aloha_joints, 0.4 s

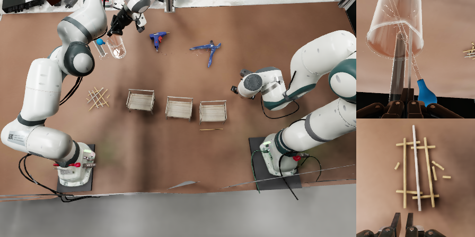R joints 26 -2 1 -166 -73 162 127, 296 -367 47, 29 -16 -94, -49 -87 0, 12. L joints -17 62 -37 -47 63 60 39, 616 337 205, -18 75 -63, -97 -23 0, 3. Camera -224 12 1145, 34 -2 -94, -5 -100 0
[-0.296, 1.088, -0.643, -0.816, 1.100, 1.044, 0.686, 0.04, 0.460, -0.040, 0.022, -2.903, -1.279, 2.836, 2.212, 0.13]

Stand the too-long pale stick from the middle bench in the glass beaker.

[-0.303, 1.124, -0.614, -0.825, 1.079, 1.092, 0.658, 0.00, 0.460, -0.040, 0.022, -2.903, -1.279, 2.836, 2.212, 0.13]
